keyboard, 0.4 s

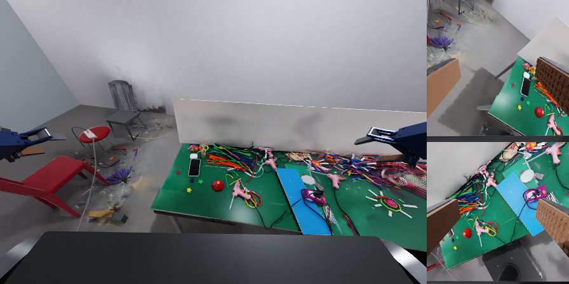R 507 317 309, -2 83 55, 75 37 -55, 75. L -522 311 326, 0 64 77, 85 -41 33, 75. Base. Camera 822, 1 68 74, 100 -1 0

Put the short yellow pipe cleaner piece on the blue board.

B 20 -2 0.3
